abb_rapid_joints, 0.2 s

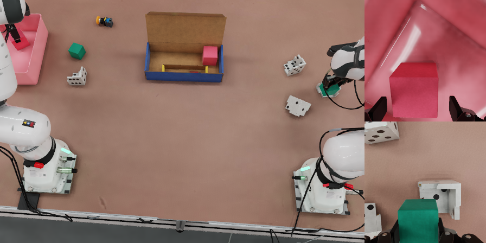R joints 11 -8 -23 -162 -3 155 -25, 363 -588 93, 2 2 -100, 28 -96 -1, 51. L joints -8 31 32 -115 -9 139 80, 529 801 71, -10 13 -99, -78 -62 0, 84. Camera -302 3 1166, 39 1 -92, 7 -100 2
T_ROB_R: MoveAbsJ [11.1,-8.4,-23.0,-162.3,-3.0,154.5,-24.6], vmax, fine, tool0;
T_ROB_R: g_MoveTo 50.6;
T_ROB_L: MoveAbsJ [-8.2,31.1,32.5,-115.1,-9.2,138.8,80.2], vmax, fine, tool0;
T_ROB_L: g_MoveTo 84.1;

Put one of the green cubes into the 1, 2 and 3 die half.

T_ROB_R: MoveAbsJ [13.0,0.5,-23.0,-158.4,2.2,158.1,-28.1], vmax, fine, tool0;
T_ROB_R: g_MoveTo 10.5;
T_ROB_L: MoveAbsJ [-6.5,32.6,30.9,-113.8,-11.6,139.1,81.4], vmax, fine, tool0;
